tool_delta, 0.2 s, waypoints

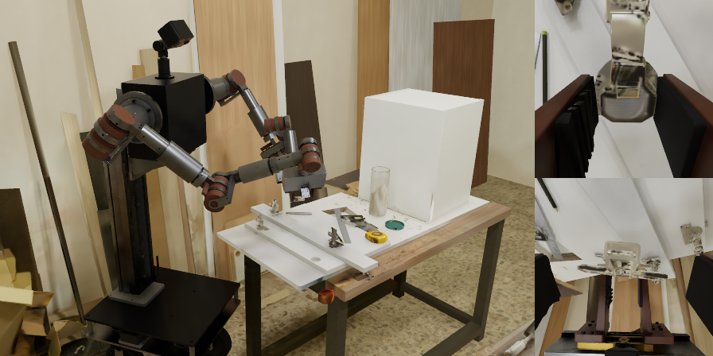R 124 674 1677, -1 82 57, -99 9 -14, 72. L 115 712 1750, 13 90 -41, -98 6 -18, 30. Camera 887, 0 34 94, 100 0 0

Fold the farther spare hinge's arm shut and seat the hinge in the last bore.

R500500511500500500501 L499503501500500500494
